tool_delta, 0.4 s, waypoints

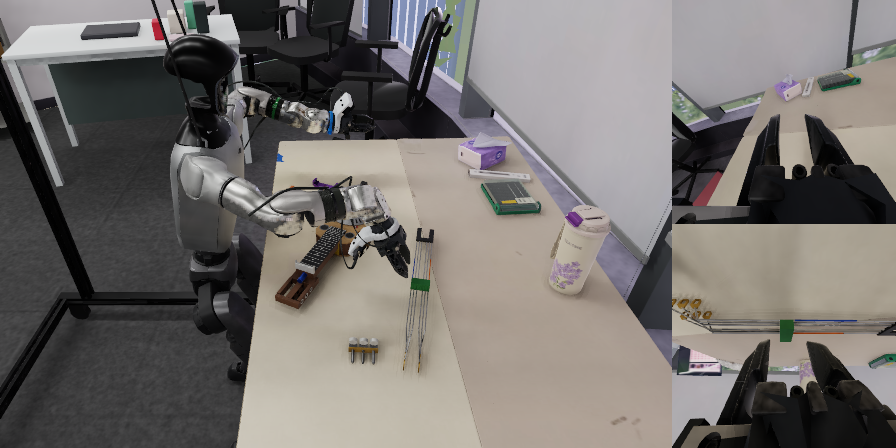R 147 679 776, 48 87 -15, 20 6 98, 42. L 97 590 1297, 97 14 21, 16 30 -94, 28. Camera 768, 0 59 81, 100 0 0

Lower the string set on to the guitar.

R500500542500500500500 L500500500500500500501
